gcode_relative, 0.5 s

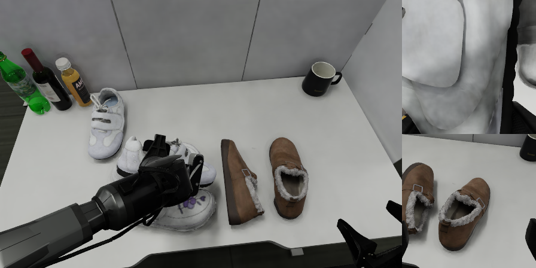R 113 -275 245, 86 20 -47, 22 -98 -1, 101. L 277 138 191, 50 29 -81, -86 26 -43, 66. Camera 26 43 712, 53 -5 -84, -9 -100 0

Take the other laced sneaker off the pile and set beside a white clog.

T2 G91 G1 X-0.2 Y-0.1 Z-0.5 A-0.3 B0.0 C-0.3 S24.8
